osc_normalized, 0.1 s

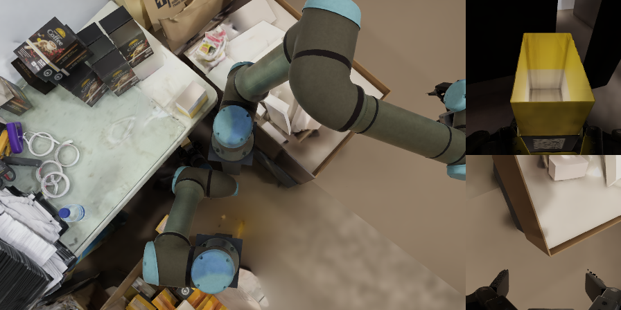R -613 -359 186, 13 -35 -93, 51 -78 36, 88. L 277 -299 -661, 51 -56 -66, -74 -67 0, 60. Camera -33 43 1172, 2 -17 -99, -99 -13 0

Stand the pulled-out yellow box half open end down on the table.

[0.000, 0.000, 0.000, 0.000, 0.000, 0.000, -1.00, 0.000, 0.003, 0.003, 0.000, 0.000, 0.000, -0.37]
